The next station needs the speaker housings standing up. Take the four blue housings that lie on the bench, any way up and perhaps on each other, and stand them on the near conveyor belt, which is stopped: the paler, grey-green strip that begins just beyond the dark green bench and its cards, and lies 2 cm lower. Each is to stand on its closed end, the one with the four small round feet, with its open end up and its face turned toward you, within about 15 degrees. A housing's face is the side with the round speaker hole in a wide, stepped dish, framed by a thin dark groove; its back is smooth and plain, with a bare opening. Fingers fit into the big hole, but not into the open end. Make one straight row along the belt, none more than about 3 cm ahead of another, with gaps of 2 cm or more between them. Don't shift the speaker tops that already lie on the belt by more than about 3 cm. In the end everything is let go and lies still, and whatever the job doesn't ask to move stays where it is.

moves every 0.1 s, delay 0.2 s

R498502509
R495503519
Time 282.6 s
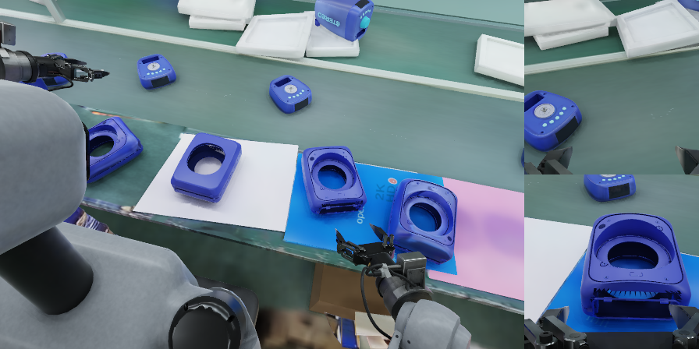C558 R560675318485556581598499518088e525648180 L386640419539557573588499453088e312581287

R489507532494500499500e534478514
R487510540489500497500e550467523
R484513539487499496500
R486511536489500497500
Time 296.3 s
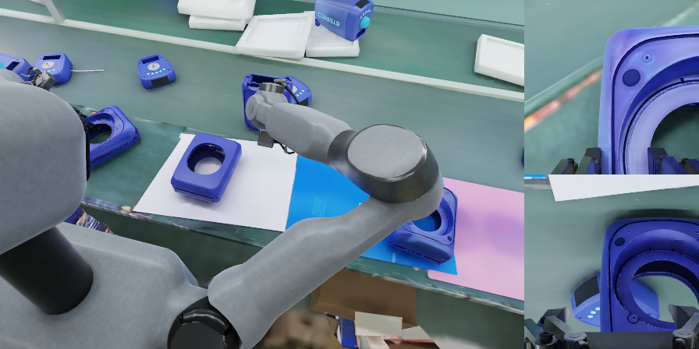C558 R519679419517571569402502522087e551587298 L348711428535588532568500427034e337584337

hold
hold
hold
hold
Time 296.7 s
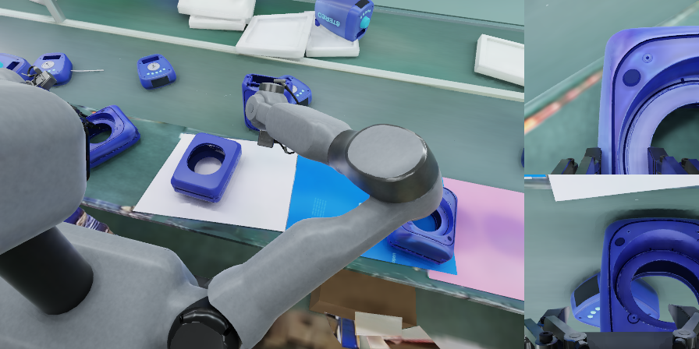C558 R519679419517571569402502522087e551587298 L348711428534588532568501426034e337583336

L499490501
L499479501
L504467499502507500490
L510462498505515501490
L513469498508521503490
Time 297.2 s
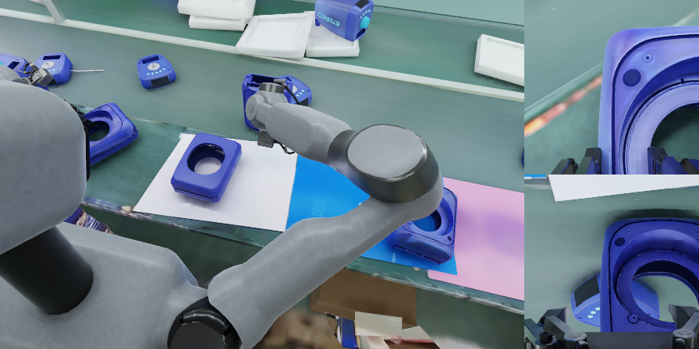C558 R519679419517571569402502522087e551587298 L348705428535588532565502424034e337581335

L515478497509526504490
L516485495509527504490
L513486497509527504490
L514486500510527505490
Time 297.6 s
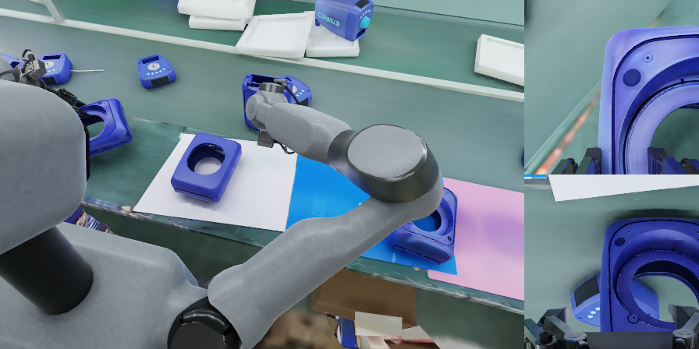C558 R519679419517571569402502522087e551587298 L354696427541586530535516408034e338577332

L515487502511527506490
L518487502511526506490
L518487502511526507490e498499497
L520487503511526508490e494500495
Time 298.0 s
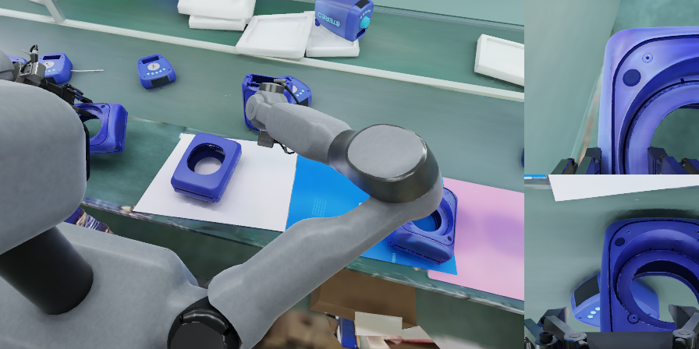C558 R519679419517571569402502522087e551587298 L359692426545585526500530404034e339576332

L523485506513525507490
L525484507513524508490
L525487505513524509490e496498495
L527487507514524510490e490502493
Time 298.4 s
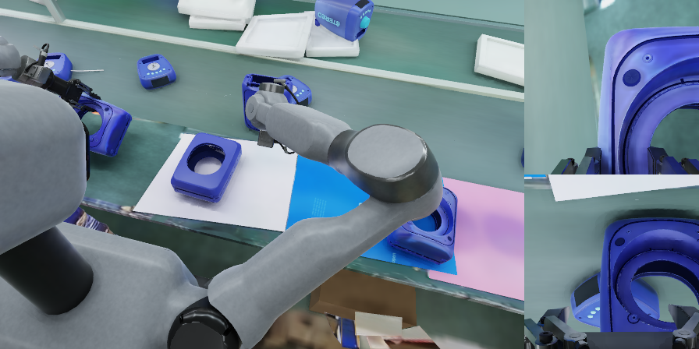C558 R519679419517571569402502522087e551587298 L367687428543587524458543420034e339575331

L529486509514522509490
L533486512515521510490
L531488513517521511490e501497498
L532490514518520512490e500497498
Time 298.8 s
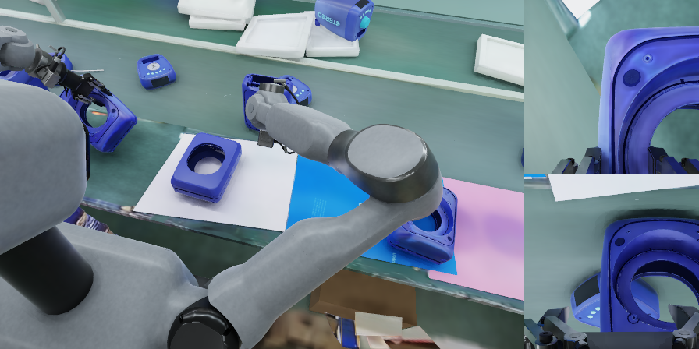C558 R519679419517571569402502522087e551587298 L377684432538588529429548449034e339574330

L533490516519518512490
L534491518520517513490
L533493519521515514490
L532497520522513514490
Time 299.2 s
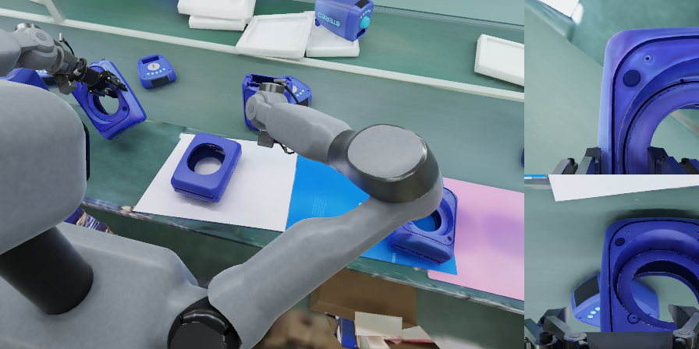C558 R519679419517571569402502522087e551587298 L388681440531585543411541483034e342572331

L531501520522512513490
L527504520522509512490
L525506521522507512490
L524511522522506512490
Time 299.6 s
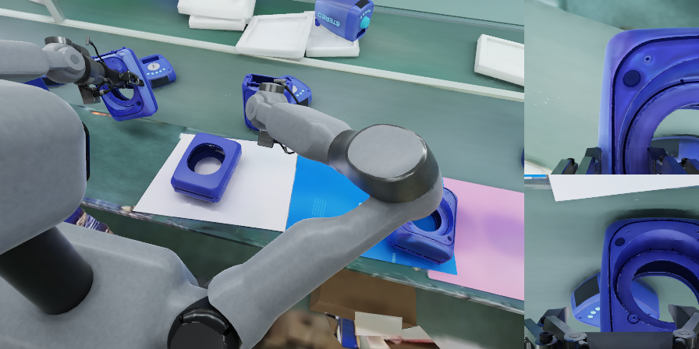C558 R519679419517571569402502522087e551587298 L399680450524572565403525509034e350572335

L524515524522505511490
L521526527519503509490
L520534530516502507490e543538539
L512531527510501505490e531535529
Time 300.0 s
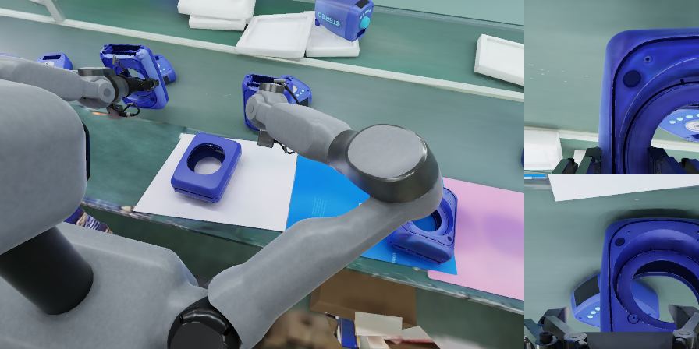C558 R519679419517571569402502522087e551587298 L408686460520552583402506520034e361578346

L506525520505500503490
L500508513503499501490
L501497507
L501492505
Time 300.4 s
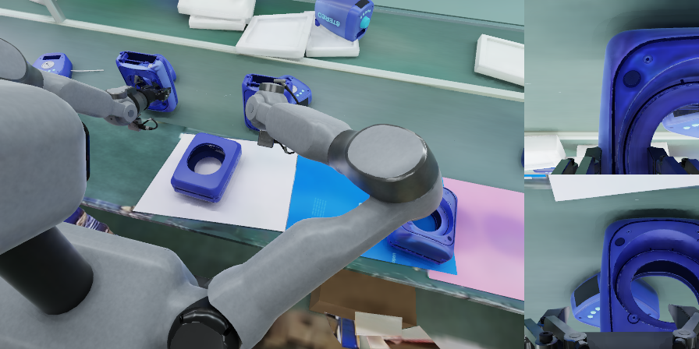C558 R519679419517571569402502522087e551587298 L411698467518547586402500521034e370588355

L501492504
L501493504
L501493504
L501494503
L500496502
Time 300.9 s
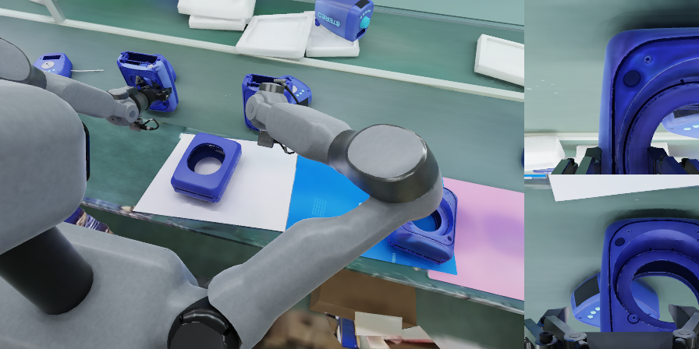C558 R519679419517571569402502522087e551587298 L411697468518546587402499521034e371589355

L500498501
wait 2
R507500496499498497500 L500504501
R514500493497496494500 L500508500
R525501490494493488500 L500511499
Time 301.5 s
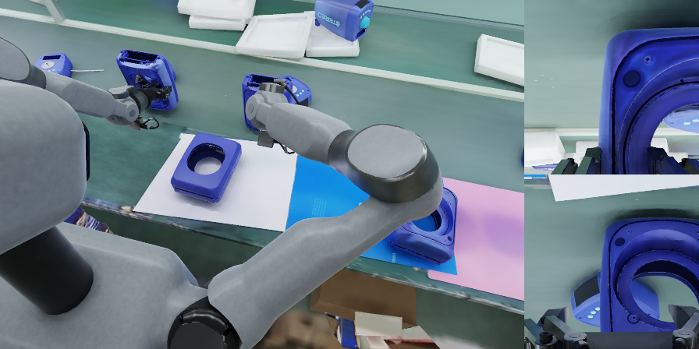C558 R519679418517571569402503521087e551587297 L412696468518545587402499521034e371589355

R533502489492490484500 L500510498
R542503486489489481500 L500508499e492509502
R547503484488487480500 L500508499e490509502
R551502482487486481500 L499507499499499499528
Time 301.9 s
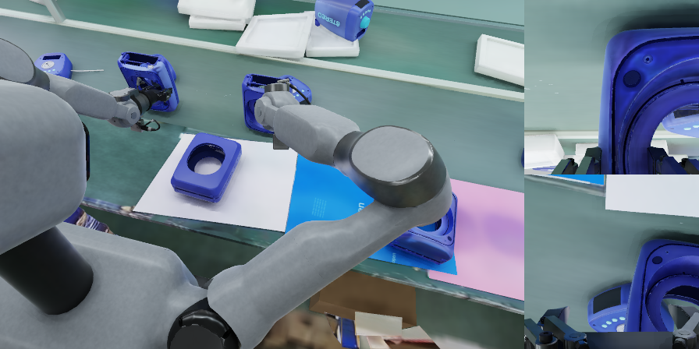C558 R532681413524574562404527505087e552584293 L412698468518545587402498521034e371591356

R555503479486487482500 L499504499499500499528
R557502477485488484500e490479491 L499503499499500500525
R557501476485488486500e484474494 L498505498499500500509
R558498476485488486500 L496501487e488497496
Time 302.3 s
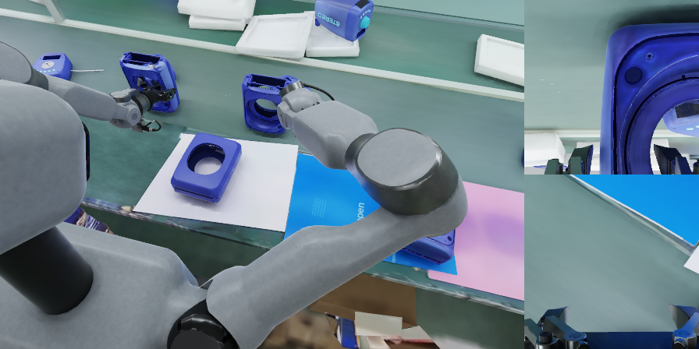C558 R550683405531578554414547481087e551580289 L412698469519544588402500521056e368592356

R557499474485489488500 L494497477e483491492
R555498472484490490500e477478505 L492489464
R557497471484490490500e472477511 L492484455
R560494470482489490500 L489482453493503500527
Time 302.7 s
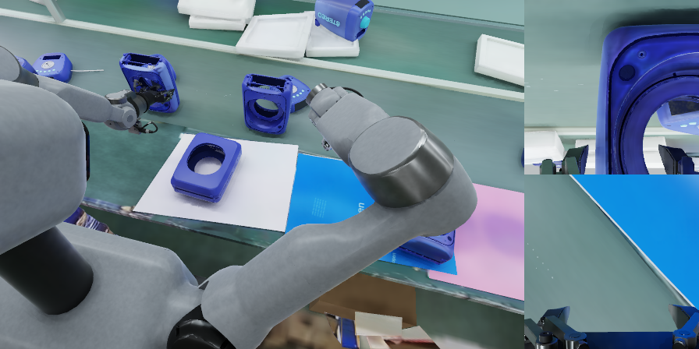C558 R574685393536584540431553451087e545571288 L410695462519544588402500521061e363588352

R560496466480490492500 L488483454488505499527
R560494466477490493500 L488478463486507499519e460470459
R558495466476490494500 L492481467484509499505e466475460
R556495468475490495500 L496487482488506499500
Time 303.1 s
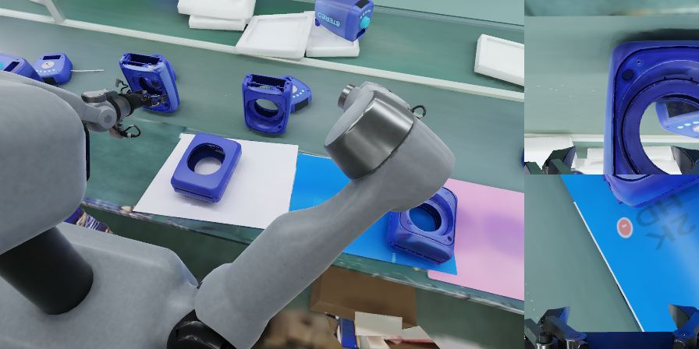C558 R597684379541589520447541426087e537568295 L406687445525556579404503528087e354576342

R552497469474492496500 L499495494492504500500
R548499474476493497500 L500503497495502500500
R544502478478494498500 L498501500
R535506486485497498500 L499504497
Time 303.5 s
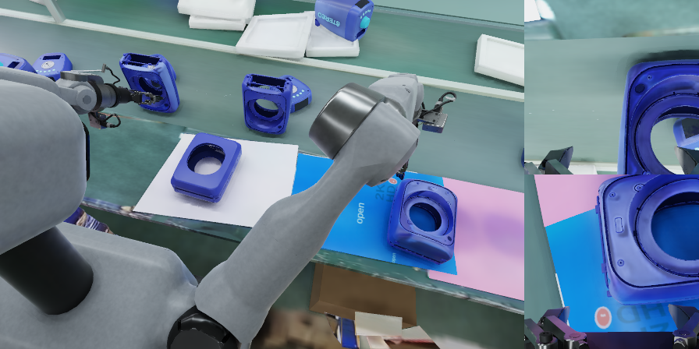C558 R617685365543590493460512409087e536576305 L406683441531564570406508534087e348571334

R526510494493499499500 L499504497
R514505498 L499504497
R506501500e499505505 L499504497
R500498503e496500504 L499503498
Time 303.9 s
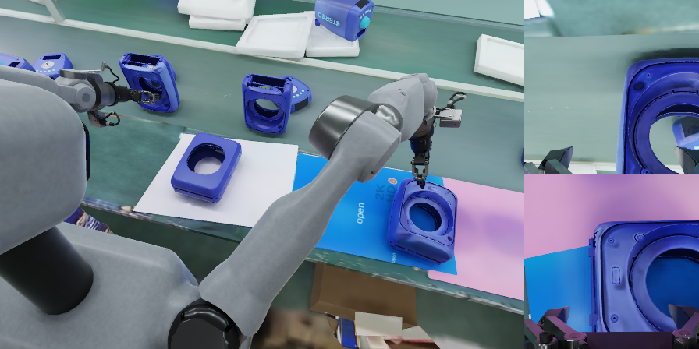C558 R627688361544588481462499408087e538586312 L406683441531564570406508534087e348571334

R501498502 L500503498
R500499501 L500502499
hold
hold
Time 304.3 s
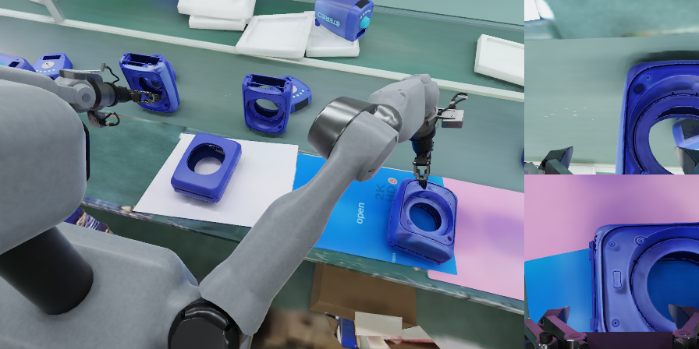C558 R627688361545587481462500407087e538588313 L406684441530565570406508533087e348571334

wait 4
R505508498
R510516495
R514525491499501500500
R516527490
R514525493
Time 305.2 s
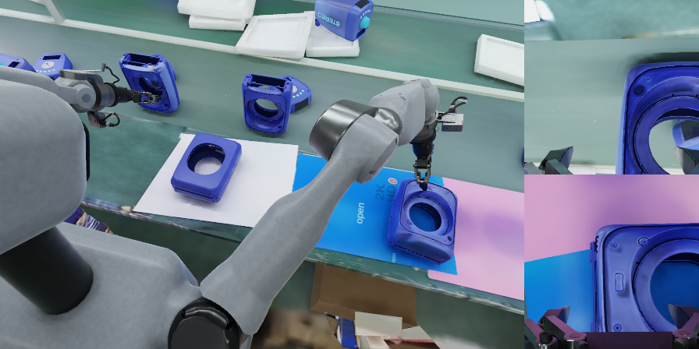C558 R630692360545587481462499407087e539590314 L406684441530565570406508533087e348571334

R511521495
R509518497
R509518496
R510519495499500500483
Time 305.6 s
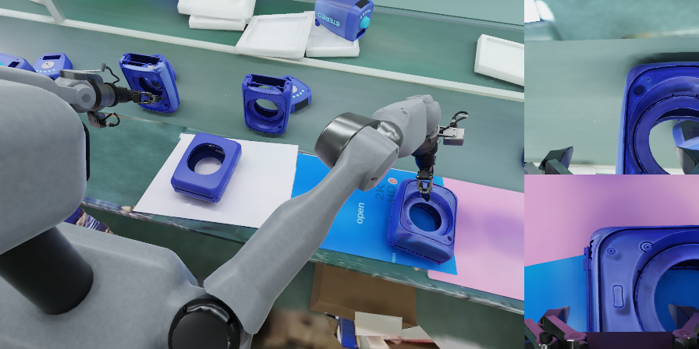C558 R635702357545587480462499408087e543598315 L406684441530565570406508533087e348571334

R510519496499500500483
R509516497500500500487
R508513497
R504508499501500500460
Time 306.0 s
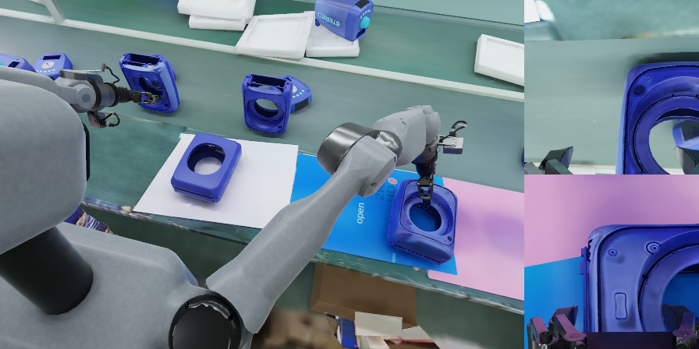C558 R639709355545587480462498407070e544604316 L406684441531565570406508533087e348571334

R501504500500500500460
R500501500500500500460
R500501499500500501460
R500501499500500501460
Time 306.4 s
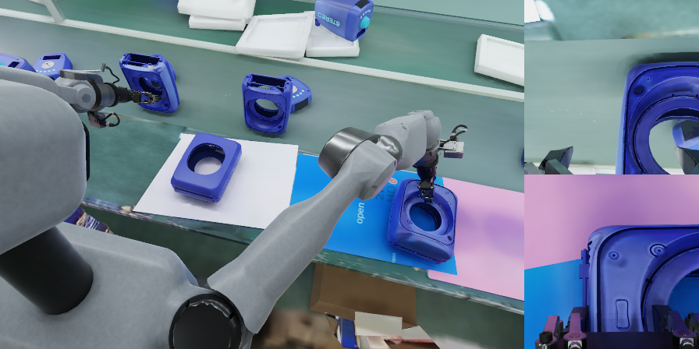C558 R640711355546587480462499407049e545606315 L406684441531565570406508533087e348571334

R500501499500501500460
hold
hold
hold
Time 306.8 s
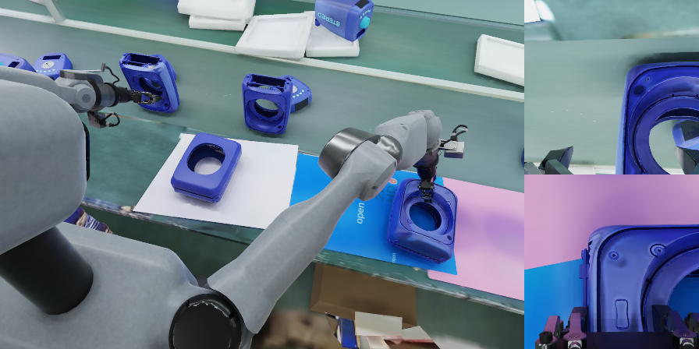C558 R640711356545587480462499408049e545606315 L406684441531565570406508533087e348571334

hold
R500489499
R500478499
R500462510506500497490
R499451521513499493490
R491452532520499489490
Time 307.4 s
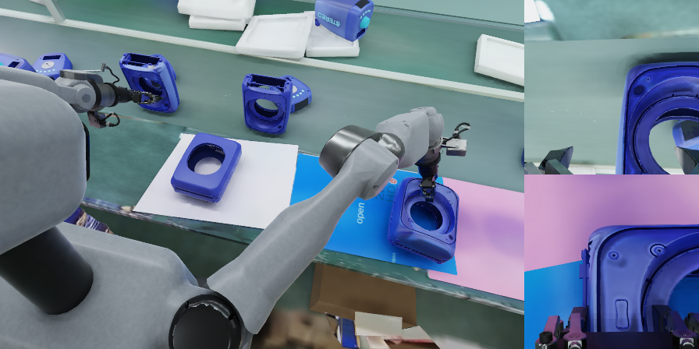C558 R640705356546587482461501408049e544599313 L406684441530565570406508533087e348571334

R485459536524499488490
R476466539525498489490
R472465542525498489490
R464466548525497489490e485470485
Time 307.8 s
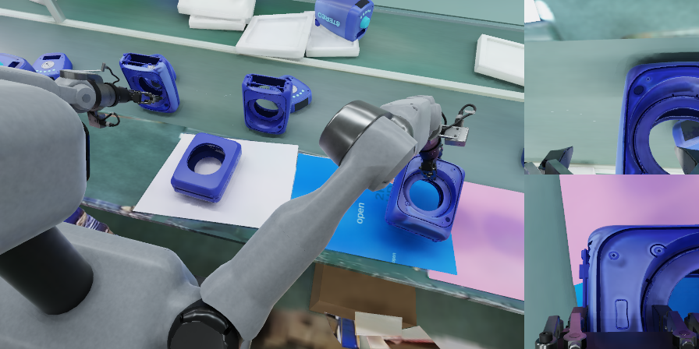C558 R637689369558581507465533412049e540582307 L406684441531565570406508533087e348571334

R461467551524497490490e488479490
R458471549522497491490
R457472550522497491490
R455475548521496492490
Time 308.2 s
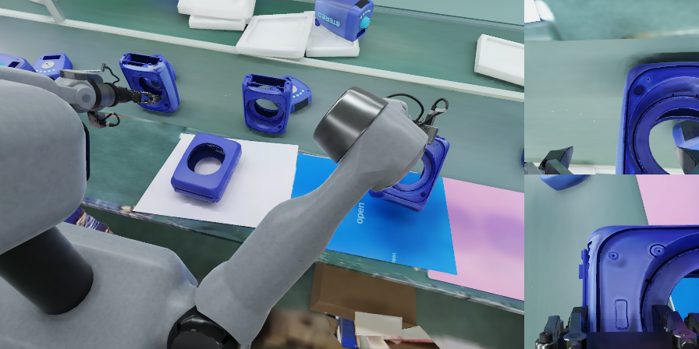C558 R622674391570561537476569432049e536572301 L406684441531565570406508533087e348571334

R455479545520496493490e489501513
R457484541518497494490e484504521
R456485541517496493490
R457488537518496493490
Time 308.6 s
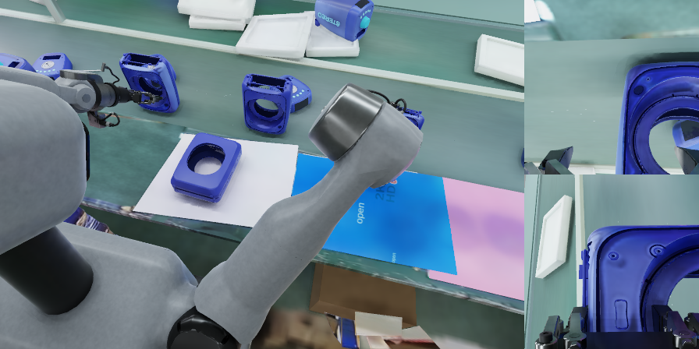C558 R604666409573540555486588455049e534573304 L406684441531565570406508533087e348571334

R457491535517496494490e484515528
R456496533518496495490e478518533
R454494535519495493490
R456505529517496494490
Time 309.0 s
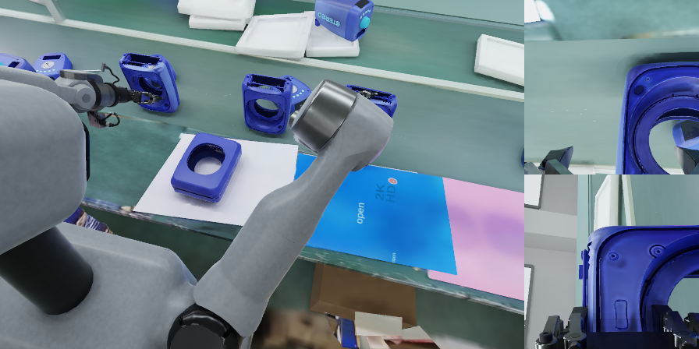C558 R589664421573522565493597475049e531579313 L406684441531565570406508533087e348571334

R455512527516496495490
R469516516511497497490
R483517506506498498490
R496505501503500498490
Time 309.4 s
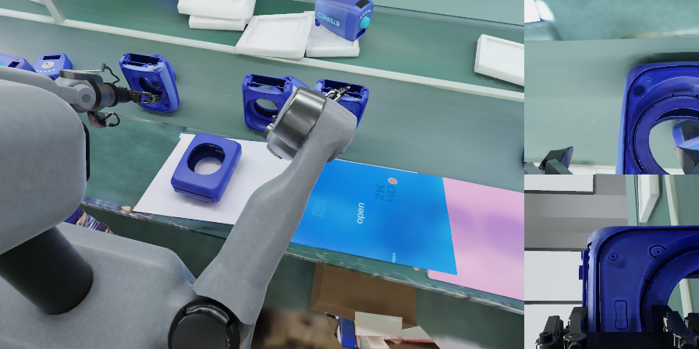C558 R569670432569501572501600498049e526593325 L406684441530565570406508533087e348571334

R497496503
R499489504
R499489503
R500490503
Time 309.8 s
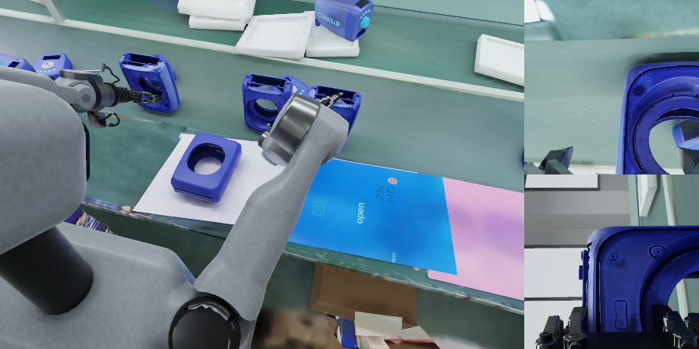C558 R569673431569500572501600499049e525598328 L406684441531565570406508533087e348571334

R500493502
R500496501
R499497501
hold
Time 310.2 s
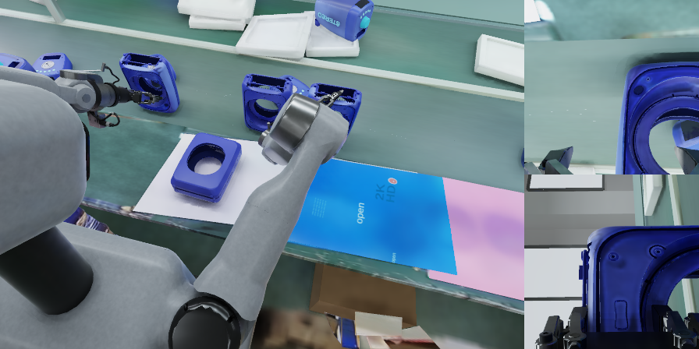C558 R569671432569498572502600500049e525597327 L406684441531565570406508533087e348571334

hold
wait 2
R500504500
R500509500
R500511500
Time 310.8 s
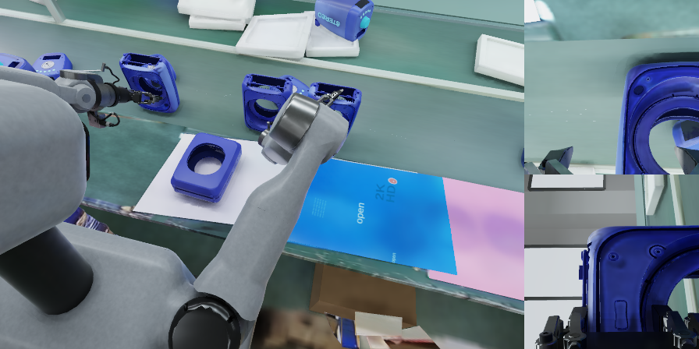C558 R569671432569498572503600501049e525598328 L406684441530565570406508533087e348571334

R500509500
R500506500
R500507500
R500505500500500501527
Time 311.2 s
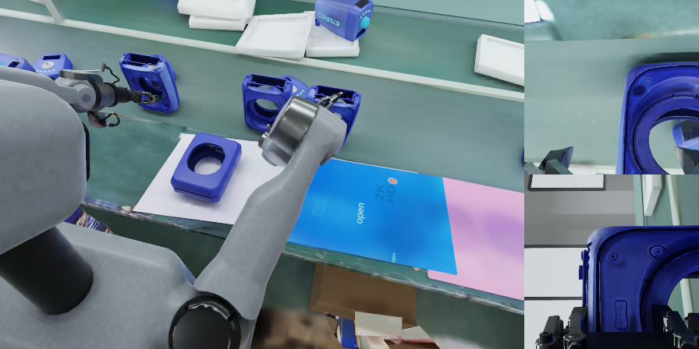C558 R569674432569498572503600501049e525600328 L406684441530565570406508533087e348571334

R500505500500500501527
R500505499499500501524
R500506499499500501508
R500506498
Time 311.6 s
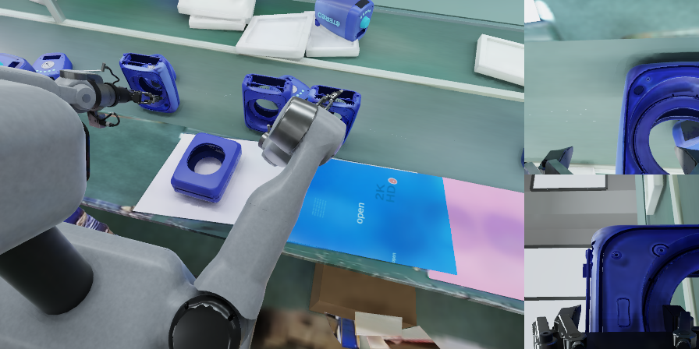C558 R569673432569497572503600502073e525600329 L406684441531565570406508533087e348571334

R500507498
R500506498
R500504499
R500502499
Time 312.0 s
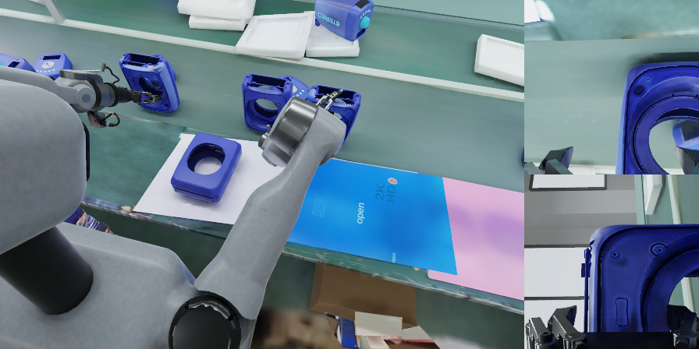C558 R568674432569498572502600501075e525600329 L406684441531565570406508533087e348571334

hold
R492501491
R483501482
R470501471
R462501463
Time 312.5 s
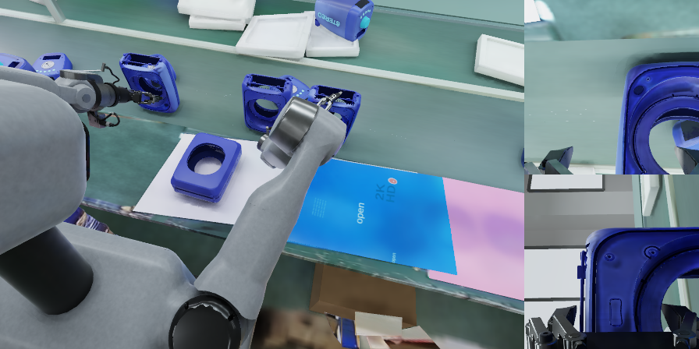C558 R566675428569498572502600501075e525599328 L406684441531565570406508533087e348571334

R457504468497501510512
R455505475495504521513
R456499483496506526509
R459500485496506527500e495465483
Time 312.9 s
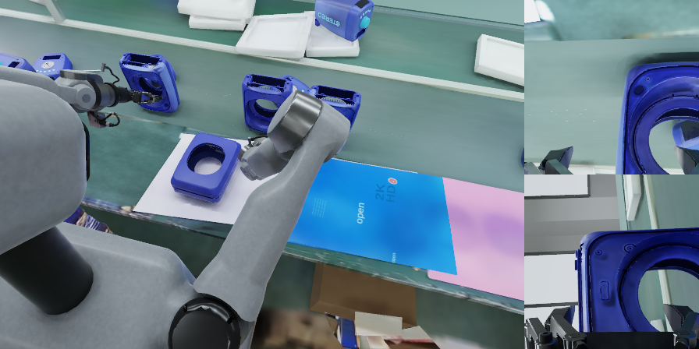C558 R551677415572511569487599498084e525592325 L406684441531565570406508533087e348571334

R461500485496507527500e494466482
R459497487496507526500
R456498485496507526500
R455499483496508526500
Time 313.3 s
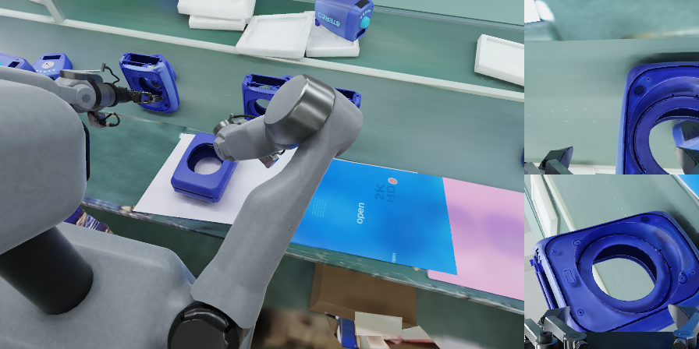C558 R535679408568544559449586494087e525580318 L406684441530565570406508533087e348571334

R452499482495509526500e501484486
R451499481494509525500e500486488
R450496483494510524500
R450499481493511525500
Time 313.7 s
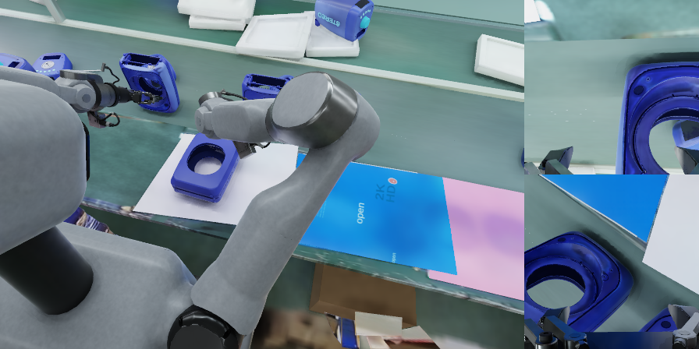C558 R516681398553572545420561497087e528575312 L406684441531565570406508533087e348571334

R451498482493512524500
R452498481492513523500
R455498483490513522500
R458498484489514521500
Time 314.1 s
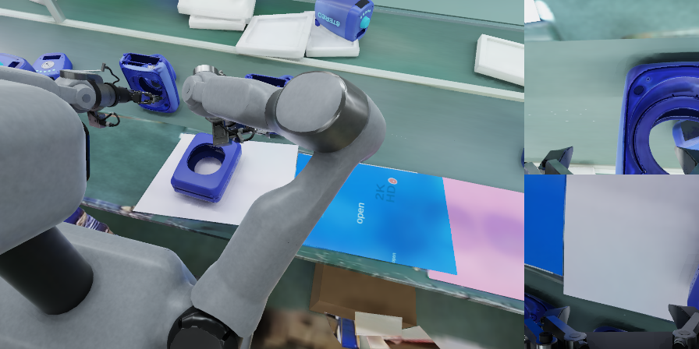C558 R494683388530592526405529507087e528573310 L406684441531565570406508533087e348571334

R466498486489514518500
R472499488489513515500
R481500492491509510500e503511507
R486500494494506506500e503510507
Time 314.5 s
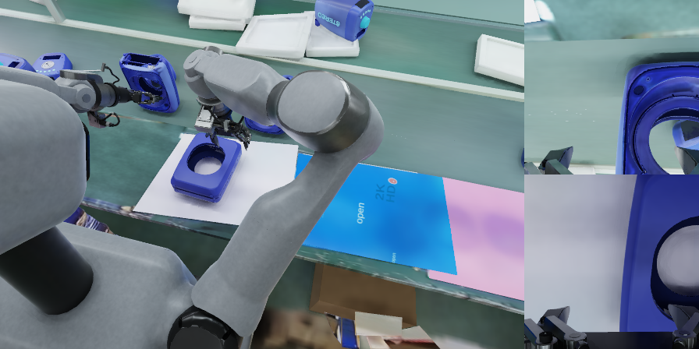C558 R479683380506600506403505524087e529575311 L406684441531565570406508533087e348571334

R492500497497503504500
R498499501
hold
hold
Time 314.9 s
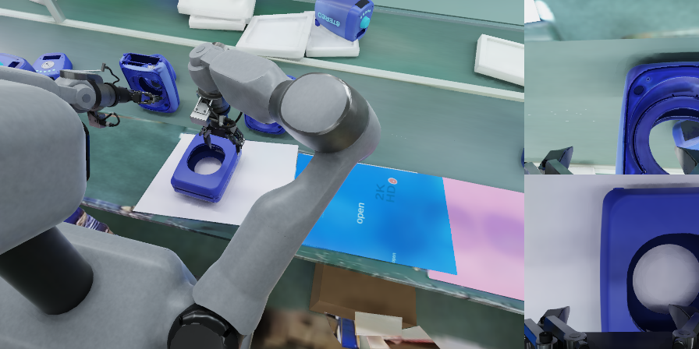C558 R475683378501600500404501528087e530578313 L406684441531565570406508533087e348571334

hold
R500509499
R499520498500499499500
R498532496
R498537495
